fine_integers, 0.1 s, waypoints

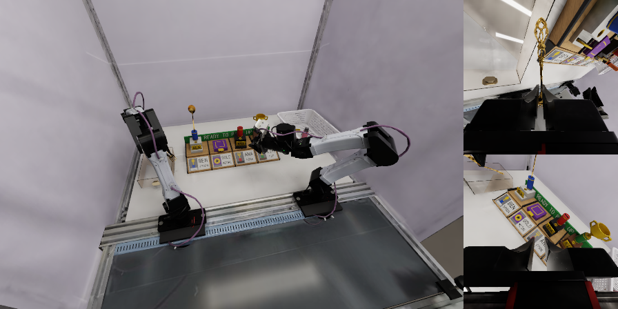R 240 -54 186, 73 65 -20, 68 -65 34, 24. L 301 347 131, 8 -45 -89, 46 -78 43, 7. Camera -432 176 756, 72 -14 -68, -19 -98 0
23976,-5368,18591,-19434,-11675,-18139,2392,30090,34692,13054,25888,6550,-397,731

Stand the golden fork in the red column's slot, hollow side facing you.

24026,-247,19234,-16399,-12735,-19833,2389,29625,25909,16796,21984,7383,-2930,0
